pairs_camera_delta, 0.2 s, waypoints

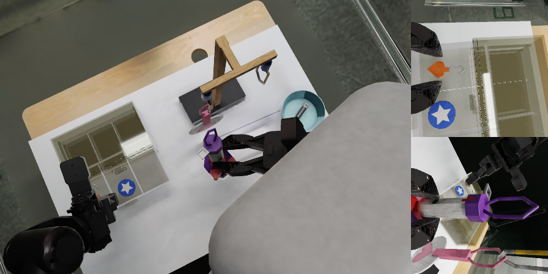R 28 42 822, -89 6 46, 11 -94 34, 30. L -269 162 925, -22 -2 98, 93 -31 20, 39. Camera 1023, 0 -18 -98

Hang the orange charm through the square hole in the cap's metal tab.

R: position x=+0 y=+0 z=+0 grip=-30 | L: position x=+1 y=+0 z=+1 rotation rx=+0.0 ry=+0.0 rz=+0.0 grip=-39
